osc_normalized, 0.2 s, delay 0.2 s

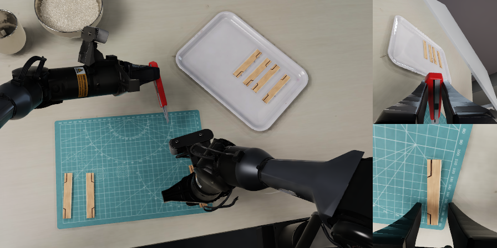R 131 -143 18, 0 -4 -100, 9 -100 4, 33. L 359 -69 110, 14 -95 -28, -58 -31 76, 16. Camera -2 -1 850, 31 -15 -94, -16 -98 10

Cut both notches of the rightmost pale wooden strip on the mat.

[0.002, 0.000, -0.014, -0.005, -0.035, -0.001, 0.30, -0.148, -0.075, -0.018, -0.018, -0.011, -0.087, 1.00]
